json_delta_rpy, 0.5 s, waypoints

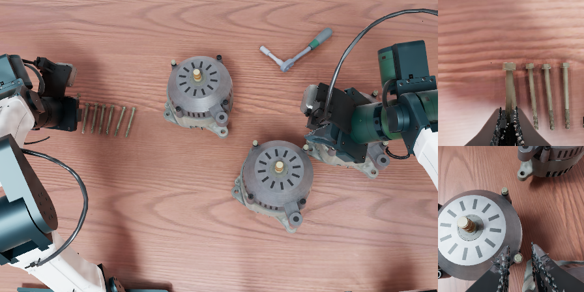R 293 -93 203, 15 68 -72, 98 -22 0, 18. L 390 391 57, 44 -9 -89, -14 -99 3, 3. Camera -3 1 921, 35 8 -93, 5 -100 -7

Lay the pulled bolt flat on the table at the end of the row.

{"right": {"position": {"x": -2.7, "y": 2.6, "z": -9.0}, "rotation": {"roll": 0.7, "pitch": 1.1, "yaw": 3.6}, "grip": 0.20}, "left": {"position": {"x": 3.3, "y": 15.6, "z": -30.0}, "rotation": {"roll": 1.9, "pitch": 1.8, "yaw": 3.9}, "grip": 0.00}}
